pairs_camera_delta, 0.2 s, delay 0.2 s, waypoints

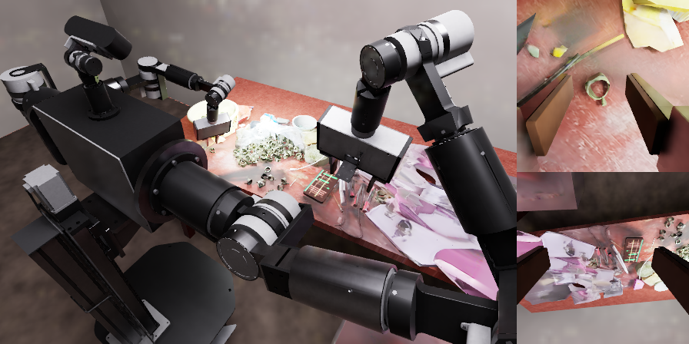R 192 12 612, 16 48 86, -80 -45 40, 74. L -203 -130 1296, -16 42 89, 91 -30 30, 36. Camera 872, 0 -71 -70

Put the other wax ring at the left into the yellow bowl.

L: position x=-2 y=+7 z=+6 rotation rx=-0.6 ry=-0.9 rz=-3.3 grip=+1
